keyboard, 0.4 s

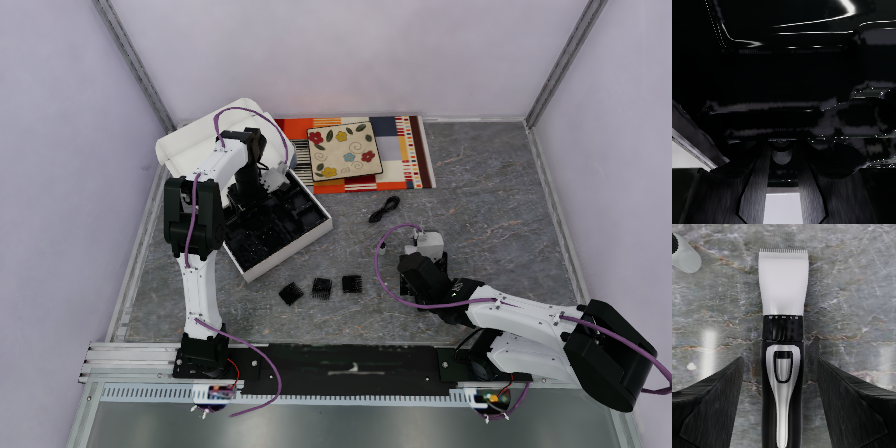R 172 917 370, -5 67 74, 100 0 7, 58. L -290 906 549, -10 99 -9, 58 -2 -81, 18. Camera 944, -3 87 49, 100 3 0

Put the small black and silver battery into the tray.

R> a1 x1 L> r1 x18
